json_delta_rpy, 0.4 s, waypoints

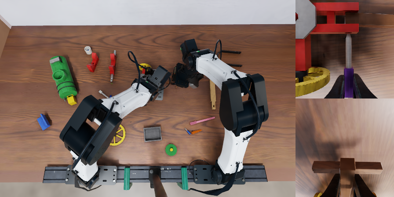R 409 -94 38, 6 35 -94, -99 17 0, 11. L 358 8 45, 39 -8 -92, -12 -99 4, 9. Camera 56 27 794, 34 0 -94, 0 -100 0

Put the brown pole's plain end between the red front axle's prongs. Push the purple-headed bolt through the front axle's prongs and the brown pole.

{"right": {"position": {"x": -0.6, "y": -0.1, "z": 0.2}, "rotation": {"roll": -0.2, "pitch": -0.3, "yaw": 0.0}, "grip": 0.00}, "left": {"position": {"x": 5.0, "y": 0.3, "z": -0.4}, "rotation": {"roll": 0.0, "pitch": 0.5, "yaw": 0.6}, "grip": 0.00}}
